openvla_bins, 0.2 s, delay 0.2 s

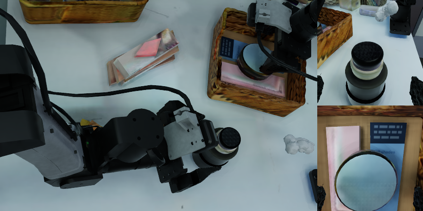R 222 -114 839, -44 32 84, 15 -89 42, 93. L 80 65 700, 84 -4 54, 25 91 -33, 92. Camera 733, 23 -39 -89

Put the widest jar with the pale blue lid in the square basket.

136 125 117 129 121 132 254 114 138 106 127 127 129 253
